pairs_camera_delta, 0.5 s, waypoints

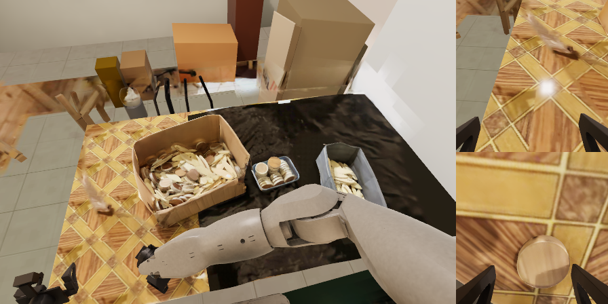R -196 409 767, -1 57 82, 48 -72 50, 69. L -521 364 686, -25 -43 87, 96 -21 17, 89. Base. Head -11 55. Camera 887, 1 -57 -82

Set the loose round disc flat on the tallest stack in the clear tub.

R: position x=-1 y=+7 z=+7 rotation rx=-0.4 ry=+0.0 rz=+0.1 grip=+2 | base forward=+0 left=+0 turn_left=+0.0
